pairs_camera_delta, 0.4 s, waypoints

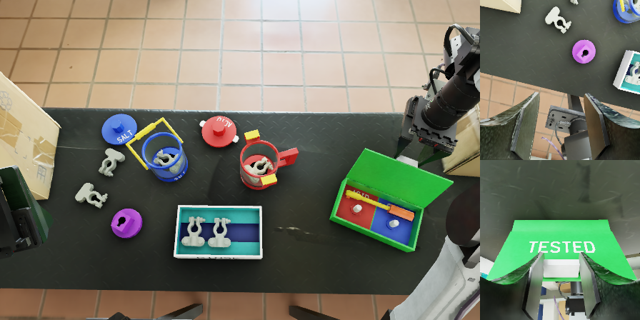R 345 -8 641, -5 47 88, 91 38 -15, 40. L -303 87 440, -13 -19 97, 97 -21 9, 51. Camera 702, 0 -38 -93

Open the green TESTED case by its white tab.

R: position x=-2 y=+5 z=-3 rotation rx=-1.5 ry=-0.5 rz=+0.2 grip=-3 | L: position x=+0 y=+0 z=+0 rotation rx=+0.0 ry=-0.1 rz=-0.2 grip=-1
